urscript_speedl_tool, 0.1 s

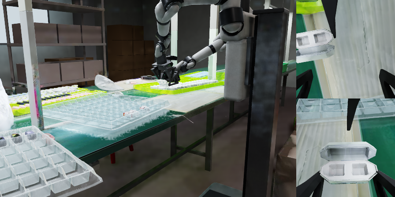R 98 230 1539, -54 48 -69, -79 0 61, 63. L 93 186 1463, 20 96 19, 68 0 -74, 89. Camera 304, 0 20 98, 100 1 0

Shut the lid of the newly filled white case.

speedl(in_tool([0.000, 0.000, 0.000, 0.00, 0.00, 0.00]), a=5) # right
rq_move(192) # right
speedl(in_tool([0.030, -0.003, 0.031, 0.00, 0.00, 0.00]), a=5) # left
rq_move(0) # left
